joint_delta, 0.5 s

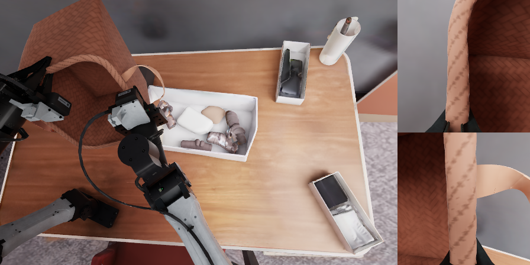R joints 57 105 93 11 15 -2, 353 150 379, 75 66 -3, 66 -75 3, 9. L joints -12 60 87 -33 -9 75, 314 270 499, 99 -5 -10, -10 -23 -97, 8. Camera 214 -144 868, 20 22 -95, 38 -91 -13

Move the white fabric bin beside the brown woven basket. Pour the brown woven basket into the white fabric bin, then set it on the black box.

R530576618332462609491 L600551594312542494492
